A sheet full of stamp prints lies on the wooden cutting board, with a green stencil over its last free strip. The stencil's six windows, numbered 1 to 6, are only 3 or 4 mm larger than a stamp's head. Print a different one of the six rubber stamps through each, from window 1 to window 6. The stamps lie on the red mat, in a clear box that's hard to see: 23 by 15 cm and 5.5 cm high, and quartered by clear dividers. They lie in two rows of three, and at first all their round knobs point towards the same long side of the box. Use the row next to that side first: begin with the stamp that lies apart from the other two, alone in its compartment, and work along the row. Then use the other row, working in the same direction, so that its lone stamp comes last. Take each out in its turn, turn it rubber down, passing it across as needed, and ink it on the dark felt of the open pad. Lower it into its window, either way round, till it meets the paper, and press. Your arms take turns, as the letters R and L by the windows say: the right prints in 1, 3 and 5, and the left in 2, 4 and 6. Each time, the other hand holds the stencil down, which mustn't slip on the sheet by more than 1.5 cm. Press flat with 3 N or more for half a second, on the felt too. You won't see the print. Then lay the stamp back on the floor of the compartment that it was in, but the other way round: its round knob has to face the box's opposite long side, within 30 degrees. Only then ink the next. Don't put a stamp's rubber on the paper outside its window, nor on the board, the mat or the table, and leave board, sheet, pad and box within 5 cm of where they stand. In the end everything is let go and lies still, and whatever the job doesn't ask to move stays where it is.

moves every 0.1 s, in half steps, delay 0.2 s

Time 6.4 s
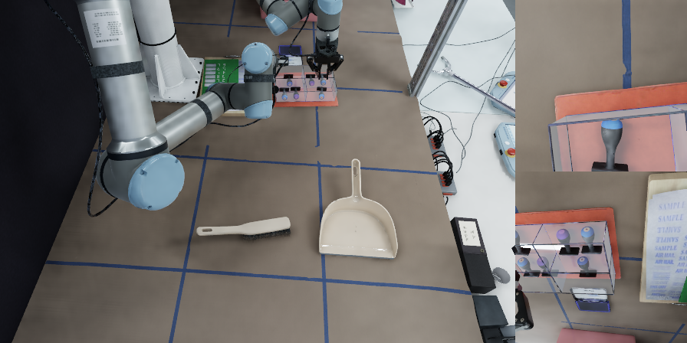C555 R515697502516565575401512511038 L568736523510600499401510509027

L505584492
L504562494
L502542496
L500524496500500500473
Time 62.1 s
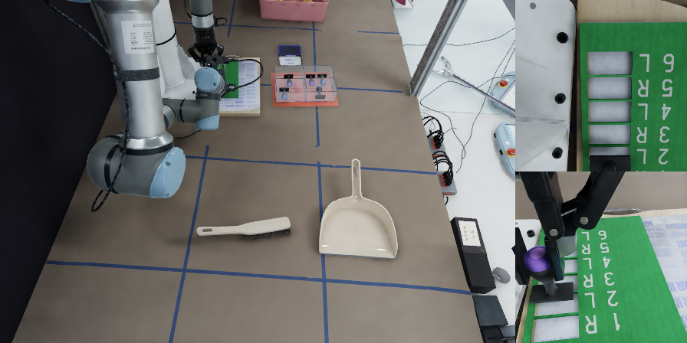C555 R470745522505574568600500492000 L456734534500599484600500503023

R498506496 L500512498
R498506496 L500514498
R498508496 L500514500
R498508496 L500514500
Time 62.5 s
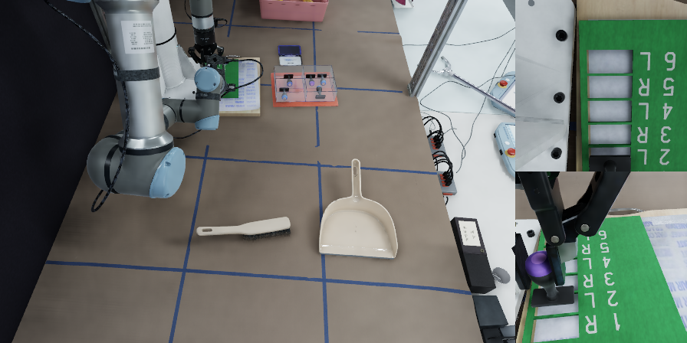C555 R470745522505574568600500492000 L456735534500599484600500503023

R498508496 L500512500
R498508496 L500508502
R498506496 L500506502
R498506496 L500504502
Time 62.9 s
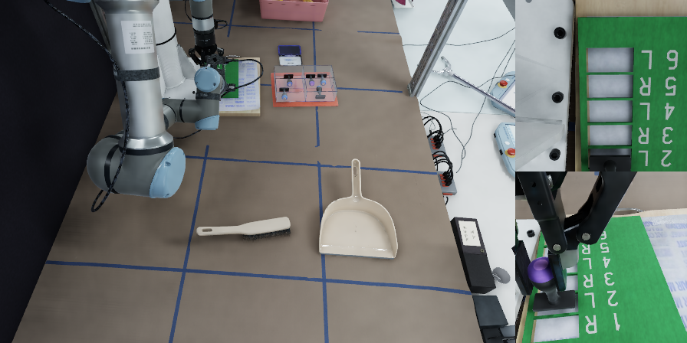C555 R470745522505574568600500492000 L456736534500599484600500503023

R498508496 L500504502
R498508496
R498508496
R498506496
R498508496
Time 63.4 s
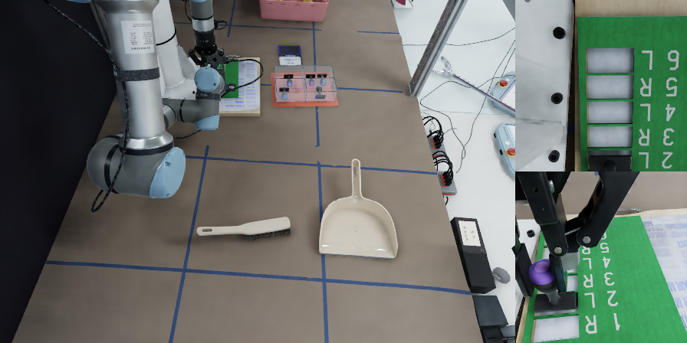C555 R470745522505574568600500492000 L456737534500599484600500503023

R498508496
R498508496
R498508496
R498508496
R498508496
R498508496
R498506496
R498506496 L500502500
R498508496 L500506502
R498508496 L500508504
R498508496 L498508504
R498508496 L498508504
R498508496 L498506504
R498506496 L498506504
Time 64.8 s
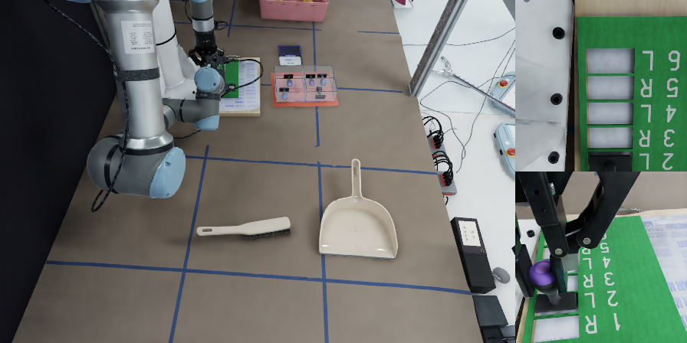C555 R470745522505574568600500492000 L456737534500599484600500503023

R498506498 L498506504
R498506498 L500506504
R498506498 L500506504
R498506496 L500506506
R498506496 L498506506
R498506496 L500506506
R498506498 L500506506
R498506498 L500506506
R498506498 L500506506
R498506498 L500506506
R498506496 L498506506
R498506496 L500502502
R498506496 L500498500
R500502498 L500476500
R500496500 L502454500
R500476500 L518440503496498498490
R502456500 L534432503488498499490
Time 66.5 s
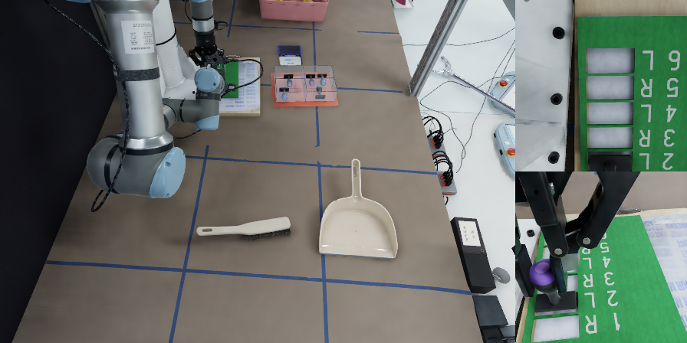C555 R470745522505574567600500492000 L456736534500599484600500503023

R514446501 L581434512474496498490
R530440504502500498500 L620438521462496497490
R569432509504500494529 L661438528448496496490
R605424514505500492529 L689436534437496495490
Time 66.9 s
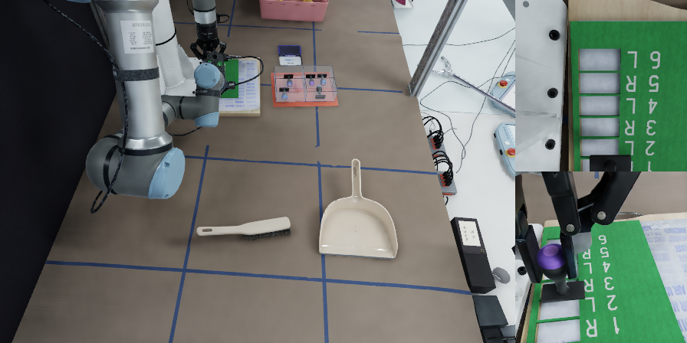C555 R470740522505574567600500492000 L462729535501598478600500504023

R646410519509500487529 L707432537431496495490
R674398523509500485529 L718430540429496495490
R692392526511500483519 L720432544429496495490
R700390525511498483500 L718430546429496495490
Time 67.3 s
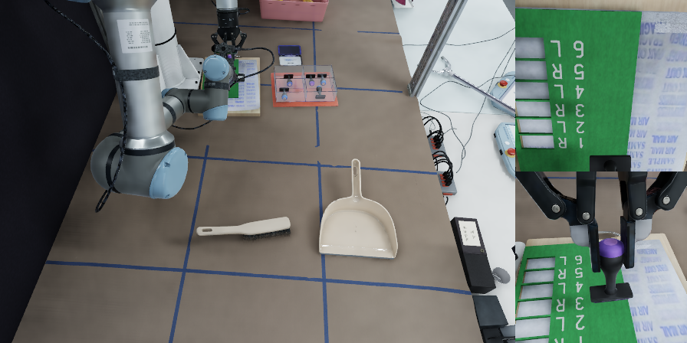C555 R483731524508572569600496492026 L485721538503588453600499506023

R688396524511498483500 L692438542438496497490
R674404521509498485500 L665446538446498498490
R634426516507500487500 L616462529462498499490
R597446511505500492500 L578474522476500498490
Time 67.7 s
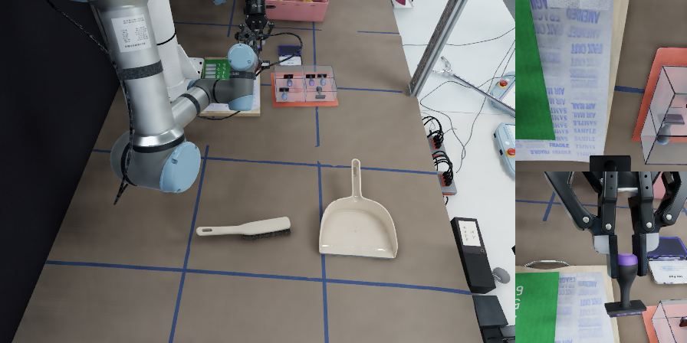C555 R507719527512568572599490492029 L510714542506572431600500508023

R559466506504500494500 L545484513486500499490
R534480503 L525492506492500499490
R518488503 L512496503
R508494501 L506498502
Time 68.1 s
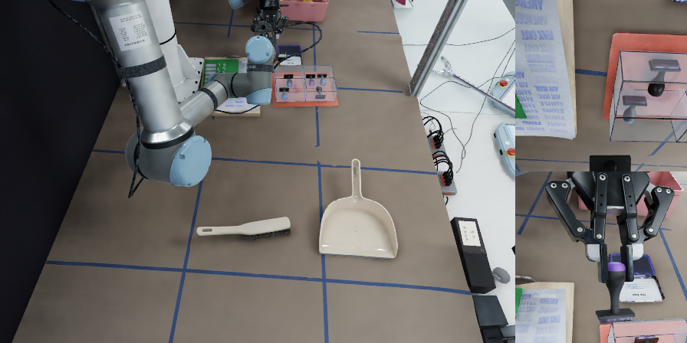C555 R517713528515566573599487492029 L519711545506565424600500508023

R504496502 L504498500
hold
hold
hold
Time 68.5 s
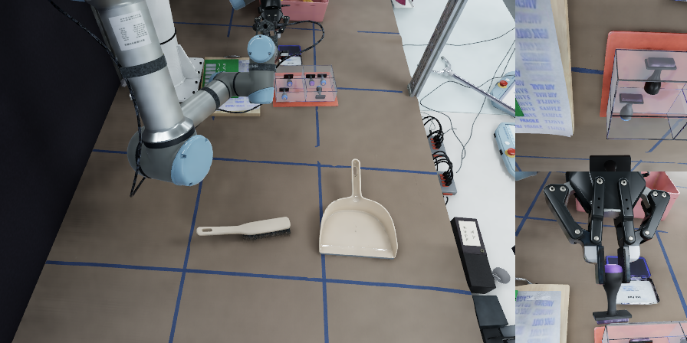C555 R518712528515566573599486492029 L519711545506564423600500508023

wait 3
R500496504
R499492508
R500482526496500500500
R499472544
R501482562494500498500
R504500576
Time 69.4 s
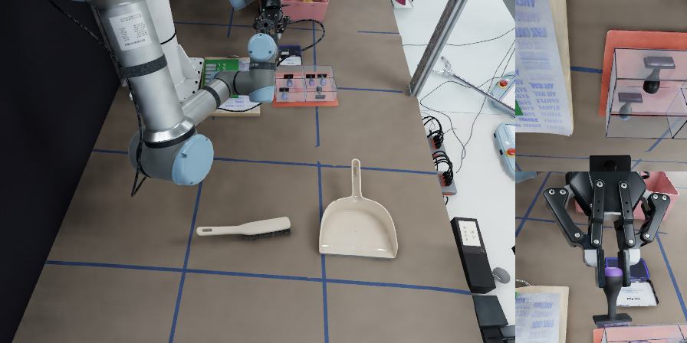C555 R519711530515567573599486492029 L519710545506564423600500508023

R506520576
R507538574
R506540558
R505534544
